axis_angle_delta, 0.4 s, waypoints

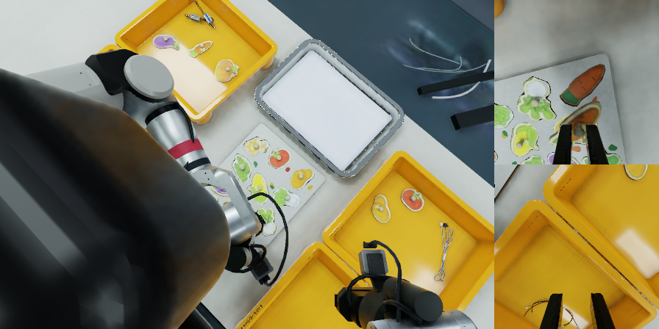R 249 -332 152, 5 4 -100, 67 -74 0, 22. L 173 -76 66, 5 -10 -99, -98 20 -7, 10. Camera 175 -91 855, 16 15 -98, 69 -72 0

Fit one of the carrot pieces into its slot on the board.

right position: -0.4 -1.4 -0.1; rotation: -0.67 0.29 -0.69 0.5; gripper: 2.3
left position: -1.1 -1.8 -1.1; rotation: -0.05 -0.02 -1.00 6.7; gripper: 0.0
